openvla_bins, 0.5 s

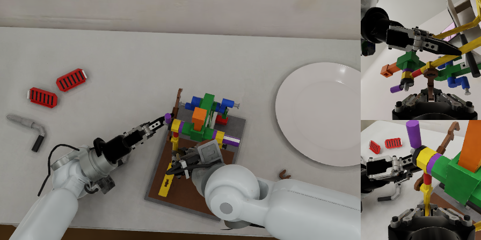R -11 75 1039, -35 -17 92, 88 -38 27, 12. L -22 -9 991, 84 -50 -19, 16 -10 98, 12. Camera 1092, 0 -42 -91

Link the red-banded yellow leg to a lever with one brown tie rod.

128 128 128 128 128 128 99 132 129 129 119 125 129 0
